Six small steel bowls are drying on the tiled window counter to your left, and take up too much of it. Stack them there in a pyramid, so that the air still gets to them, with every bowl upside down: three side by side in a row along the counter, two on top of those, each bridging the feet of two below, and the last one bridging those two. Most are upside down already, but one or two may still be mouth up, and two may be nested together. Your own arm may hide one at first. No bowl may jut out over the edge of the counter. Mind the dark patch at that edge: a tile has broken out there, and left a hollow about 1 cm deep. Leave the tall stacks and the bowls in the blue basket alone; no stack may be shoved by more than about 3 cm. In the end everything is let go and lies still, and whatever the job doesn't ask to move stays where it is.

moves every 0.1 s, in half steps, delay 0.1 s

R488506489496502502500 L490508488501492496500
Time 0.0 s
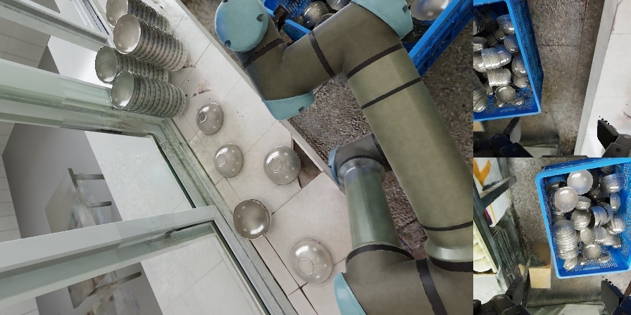C556 R555646439468587537424500435088 L428647331468587536424499435088

R474512478492506503500 L478514477503482491500
R445526451482512508500 L452534446505460483500
R424536435476518511500 L434546427508444477500
R402546414468522514500 L413560402509428470500
R394550406464524515500 L407562397509424467500
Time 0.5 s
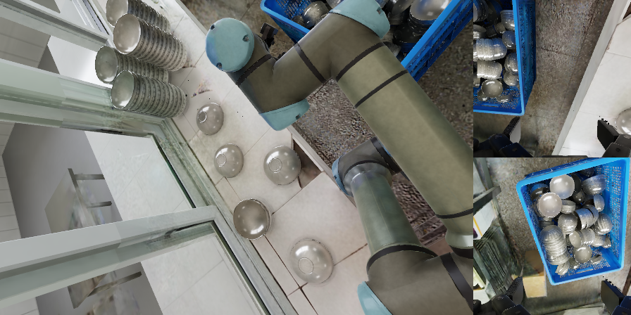C556 R543651428466589529418486444088 L417655319469590530449511415088

R388552400462524517500 L402566391510420466500
R388552400464526515500 L403566393510420466500
R386552402464526515500 L403566393510418469500
R385552400462526517500 L403566393507418469500
R385552400462524517500 L402566391506418473500
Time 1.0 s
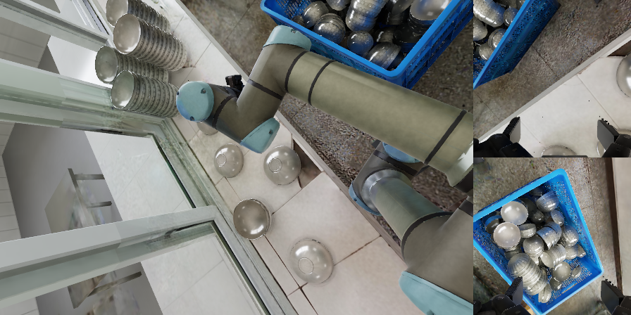C556 R517663406458590510413463469088 L395670295478596519514523404088

R386552399462524517500 L402564391506418473500
R388552400462524514500 L403564390505416477500
R388552400464526515500 L402564391501414479500
R385550400464526515500 L402566391498414482500
R386552399462526517500 L402566391497414480500
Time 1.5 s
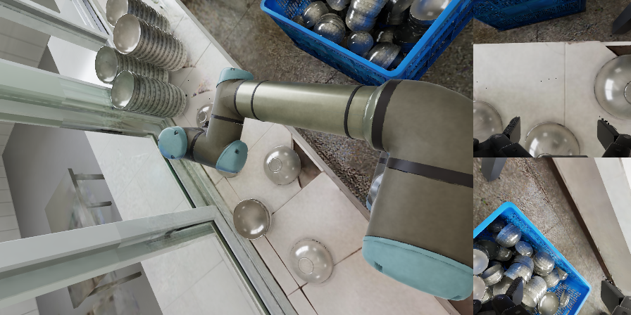C556 R491674383447585494415447499088 L373685270486599509573517434088

R386552399461524515500 L403566390498414482500
R388552400461524515500 L403566390495414482500
R395548407465522514500 L409562398497420483500
R404544415468522514500 L418558406497426483500
R430534437478516509500 L438544431498446487500
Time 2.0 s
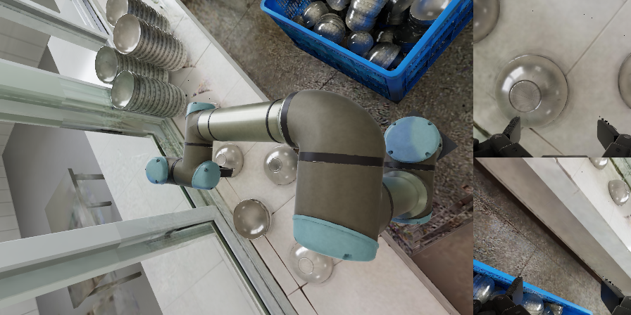C556 R467685362435574483425441530088 L352699247497600501600503492088

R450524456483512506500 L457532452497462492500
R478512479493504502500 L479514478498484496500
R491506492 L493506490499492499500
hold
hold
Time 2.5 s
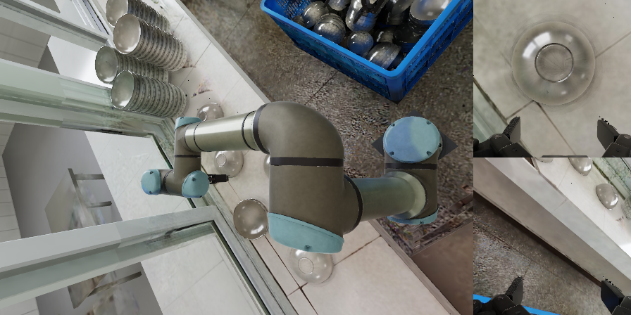C556 R461688357432571481428442538088 L347703240501600500600499509088

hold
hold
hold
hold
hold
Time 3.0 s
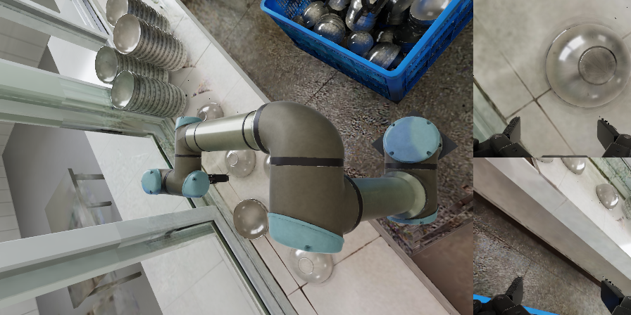C556 R461688357432571481428442538088 L347703241500600500600500509088

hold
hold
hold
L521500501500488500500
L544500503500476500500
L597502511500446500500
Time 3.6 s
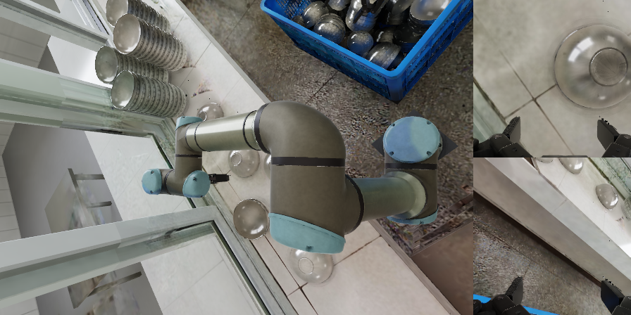C556 R461688357432571481428442538088 L350703241500600500599500515088

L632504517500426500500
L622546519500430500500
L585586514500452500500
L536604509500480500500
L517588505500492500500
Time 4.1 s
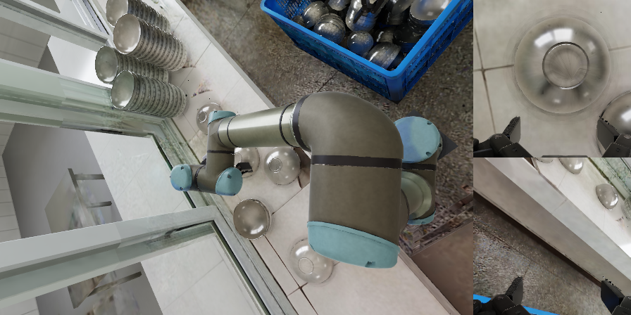C556 R461688357432571481428442538088 L372715244500600500584500555088

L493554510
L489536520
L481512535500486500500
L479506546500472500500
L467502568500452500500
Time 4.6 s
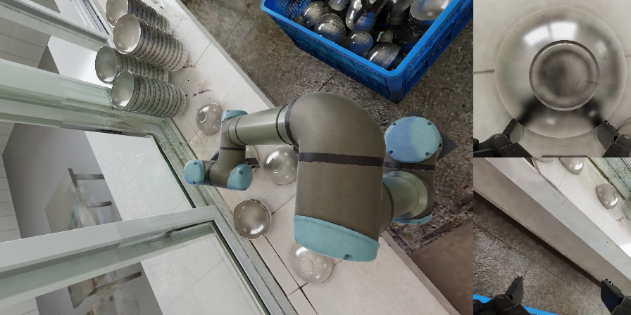C556 R461688357432571481428442538088 L369722249500600500579500561088

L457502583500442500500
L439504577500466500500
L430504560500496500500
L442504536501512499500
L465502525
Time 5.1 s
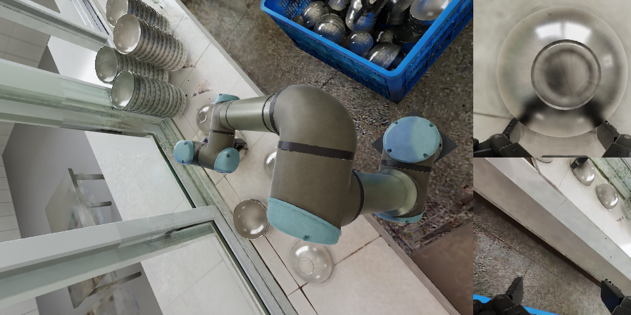C556 R461688357432571481428442538088 L356722264499600500566500575088

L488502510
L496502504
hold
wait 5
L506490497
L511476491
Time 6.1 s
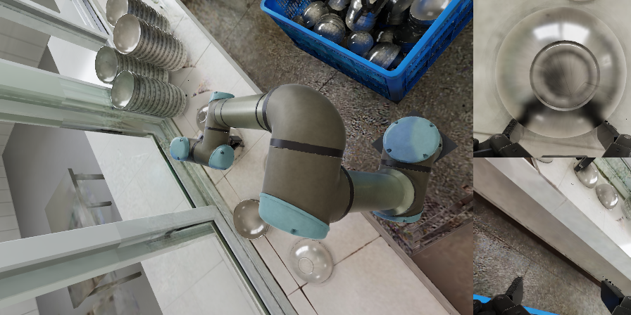C556 R461688357432571481428442538088 L355722265500600500566500575088

L536446487500490500500
L559424490499478501500
L604432488499458501500
L633456487499446501500
L655476484500438500500
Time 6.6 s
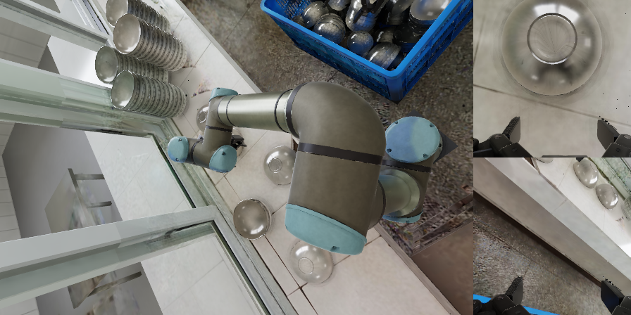C556 R461688357432571481428442538088 L369711263500600500553500585088

L655476484500436500500
L655476484500436500500
L654476482500436503500
L642478485500442503500
L631478486501446501500
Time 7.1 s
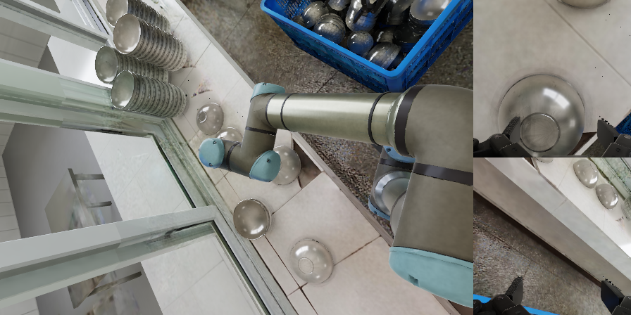C556 R461688357432571481428442538088 L407706259500600500501500600088

L596484491500462500500
L569488493500472500500
L530496498500488500500
L511496497
hold
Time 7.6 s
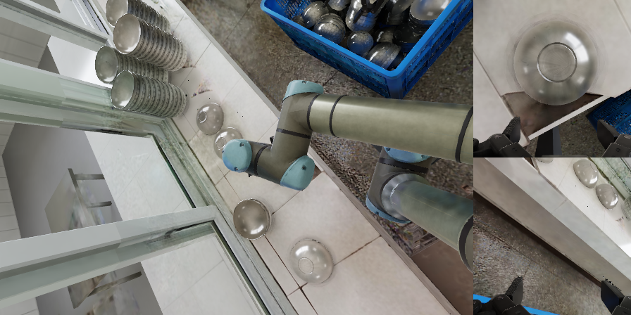C556 R461688357432571481428442538088 L421704257501600500481500598088

hold
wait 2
L499516499
L499532499499502501500
L500566494
L500586494500504500500
